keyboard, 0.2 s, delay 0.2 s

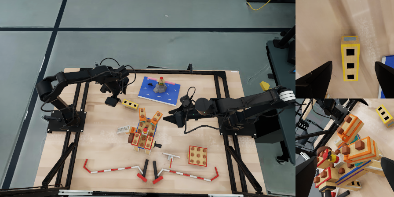R 98 801 284, -90 44 7, 38 69 62, 77. L -153 935 444, 24 97 -8, 40 -2 92, 52. Camera 1034, 0 91 42, 100 0 0

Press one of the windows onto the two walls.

L> f4
